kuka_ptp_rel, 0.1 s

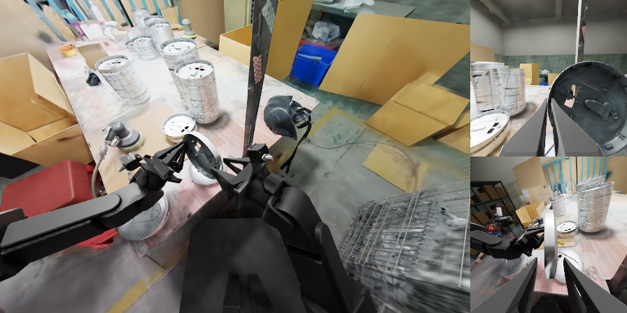R joints 16 -1 31 -134 -17 13 47, 357 64 176, 60 79 -15, 74 -61 -27, 41. L joints 11 -64 -62 122 46 18 39, 432 176 161, 74 -62 28, -64 -77 1, 7. Torso joints 140. Base. Camera 215 27 461, 51 1 -86, -1 -100 -1

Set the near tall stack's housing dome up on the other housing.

R: PTP_REL {A1 -0.13, A2 0.00, A3 0.01, A4 0.20, A5 0.14, A6 0.00, A7 -0.08}
R: GRIP(25.3)
L: GRIP(2.0)
